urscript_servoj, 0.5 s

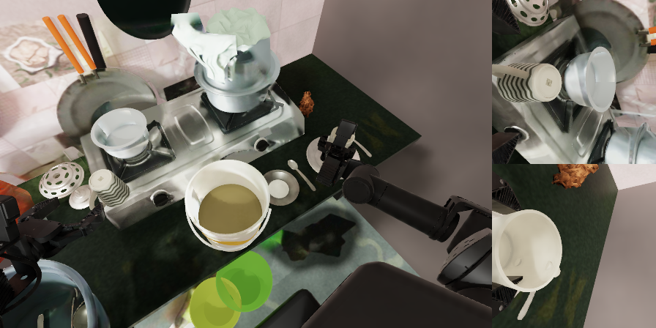R joints 5 -46 10 -105 -73 0 -77, 435 -543 92, 43 -74 -51, -87 -50 0, 76. L joints -36 56 -24 -104 52 47 -21, 597 230 253, 65 -57 -50, -66 -75 1, 108. Camera 163 46 819, 45 -30 -84, -56 -83 0
servoj([0.0913, -0.7984, 0.1807, -1.8269, -1.2692, 0.0052, -1.3387]) # right
rq_move(75) # right
servoj([-0.6247, 0.9775, -0.4195, -1.8197, 0.9151, 0.8145, -0.3750]) # left
rq_move(0) # left

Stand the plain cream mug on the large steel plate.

servoj([0.0852, -0.7676, 0.2053, -1.7732, -1.2305, -0.0285, -1.2911]) # right
rq_move(173) # right
servoj([-0.6778, 0.8985, -0.4784, -1.7468, 0.8500, 0.8057, -0.3832]) # left
